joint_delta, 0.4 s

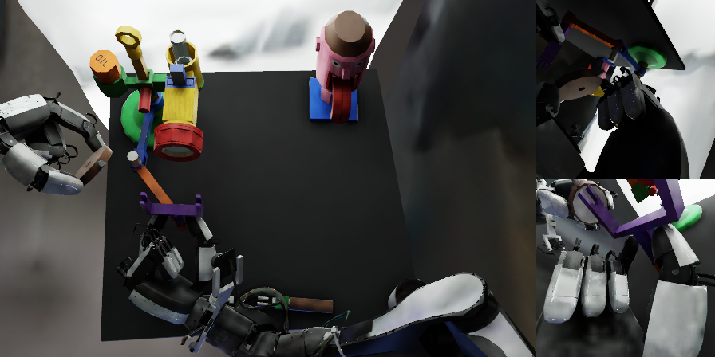R joints -48 -110 71 -166 -54 -37, 400 120 95, 98 -6 -21, -6 -100 -3, 23, tips 42 91 61, 44 42 66, 24 70 -1, 38 69 -17, 50 68 -32. L joints 36 -51 96 78 -44 -83, 456 237 164, -30 -93 -19, 87 -19 -47, 63, tips 20 -113 79, 20 -23 80, 20 -72 15, 37 -71 4, 53 -69 -8. Camera 150 -3 854, 37 -2 -93, -3 -100 0

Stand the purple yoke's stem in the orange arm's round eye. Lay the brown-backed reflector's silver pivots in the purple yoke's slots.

R486495455526471442508i500500500m500500500 L500500500500500500456t500500500i500500500
